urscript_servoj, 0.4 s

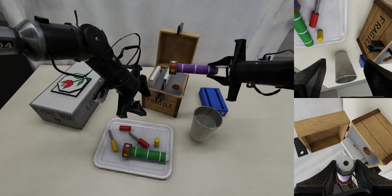R joints -10 84 -49 81 40 5, 392 -227 227, 71 53 -47, -57 2 -82, 29. L joints -34 104 -77 -31 49 -94, 301 -12 170, 6 -51 -86, 96 -19 18, 60. Camera 20 -22 492, 68 0 -73, 2 -100 1
servoj([-0.1825, 1.4641, -0.8540, 1.4122, 0.6925, 0.0885]) # right
rq_move(182) # right
servoj([-0.5980, 1.8096, -1.3461, -0.5385, 0.8591, -1.6473]) # left
rq_move(101) # left

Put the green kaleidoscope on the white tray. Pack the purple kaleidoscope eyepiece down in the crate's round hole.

rq_move(255) # right
servoj([-0.6137, 1.9478, -1.7647, -0.4296, 0.9198, -1.7538]) # left
rq_move(100) # left
